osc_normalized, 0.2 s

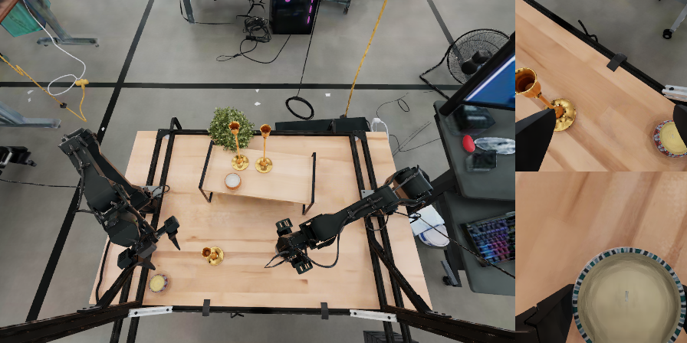R -169 -84 59, -17 37 -91, 91 41 0, 63. L -207 285 211, -53 -45 -72, -65 76 0, 79. Camera -252 7 928, 42 1 -91, 2 -100 0

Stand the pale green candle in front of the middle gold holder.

[0.008, 0.003, 0.000, 0.001, 0.000, -0.012, 0.46, 0.000, 0.000, 0.000, 0.000, 0.000, 0.000, -1.00]
